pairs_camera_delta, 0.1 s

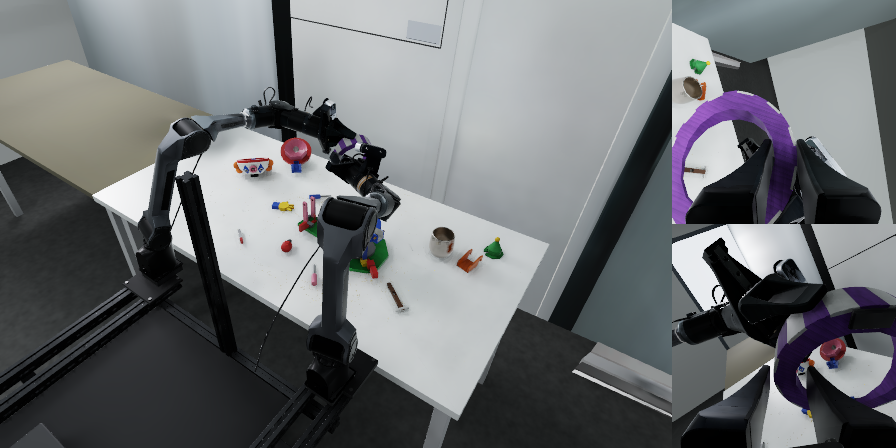R 11 -176 1198, -48 -59 65, 76 10 64, 29. L 39 -228 1202, 90 36 -23, 1 -55 -83, 20. Camera 948, 1 -77 -63

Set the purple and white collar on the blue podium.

R: position x=+6 y=+8 z=-13 rotation rx=+0.4 ry=-0.2 rz=+0.2 | L: rotation rx=+0.2 ry=+0.1 rz=+0.0 grip=-13
